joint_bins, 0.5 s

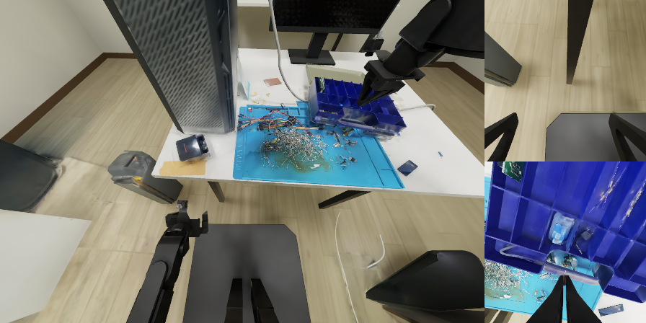R joints -103 57 107 -104 -102 -35 75, 555 -307 106, 8 3 -100, 17 -99 -2, 3. L joints -37 -5 0 111 4 1 -33, 309 222 -233, 65 0 -76, -1 -100 0, 99. Torso joints 120. Base. Camera 220 27 349, 50 0 -87, 0 -100 0

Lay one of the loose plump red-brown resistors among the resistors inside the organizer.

132 104 133 186 117 126 120 0 128 128 128 128 128 128 128 253 128 128 128 128
